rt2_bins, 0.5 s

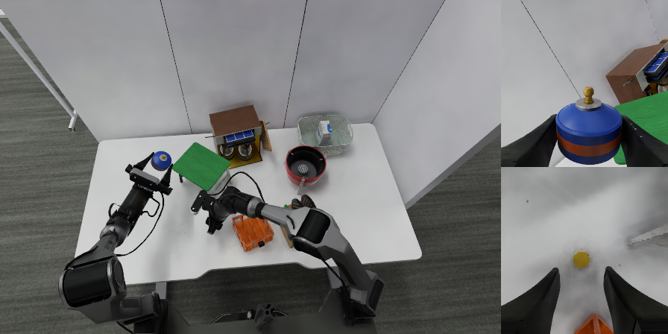R 283 124 56, 15 31 -94, 91 -40 1, 42. L 400 268 250, 92 -38 -9, -37 -79 -48, 58. Camera -97 25 1035, 51 -4 -86, -6 -100 0

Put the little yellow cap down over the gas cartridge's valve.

0 130 132 114 129 128 129 152 128 128 128 128 128 128 211
